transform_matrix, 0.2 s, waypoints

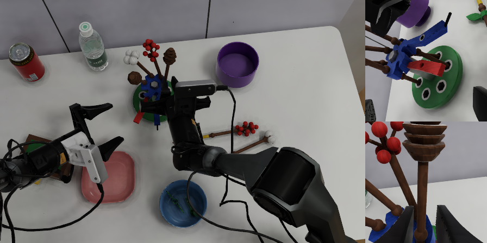R 449 -19 140, 94 12 -31, 5 -97 -22, 19. L 368 124 118, 50 -80 -33, -69 -14 -71, 85. Camera 17 -1 1018, 35 -4 -94, -12 -99 0
right matrix: 0.331 0.055 0.942 0.449 -0.195 -0.973 0.125 -0.019 0.923 -0.225 -0.311 0.140; gripper: 0.019
left matrix: -0.524 -0.690 0.500 0.368 -0.585 -0.136 -0.800 0.124 0.619 -0.711 -0.332 0.118; gripper: 0.085

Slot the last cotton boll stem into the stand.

right matrix: 0.391 0.063 0.918 0.436 -0.250 -0.953 0.172 -0.020 0.886 -0.297 -0.357 0.146; gripper: 0.030
left matrix: -0.527 -0.689 0.498 0.368 -0.584 -0.132 -0.801 0.124 0.617 -0.713 -0.333 0.118
